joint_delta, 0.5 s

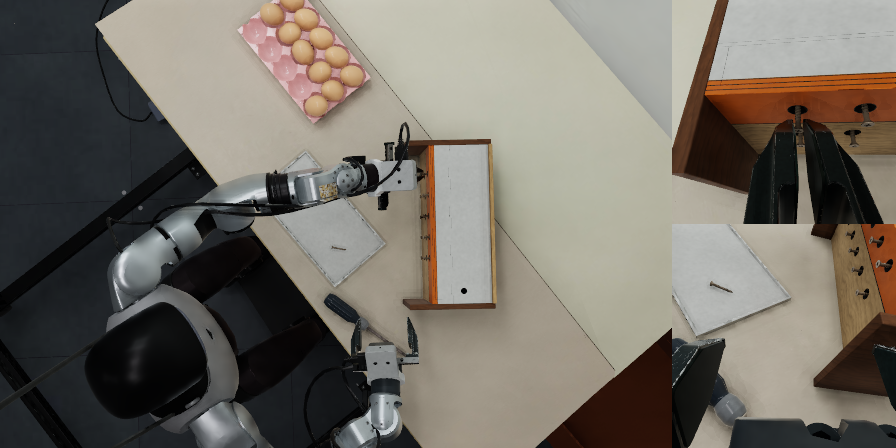R joints -7 -48 -10 -16 23 23 56, 282 -163 113, 50 71 -49, 85 -50 16, 82. L joints -75 19 -36 49 -35 36 -7, 483 23 107, 76 -38 -52, -51 -85 -13, 5. Camera 288 -3 1221, 2 3 -100, 83 -56 0

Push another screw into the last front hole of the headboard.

L488490497535506483486495
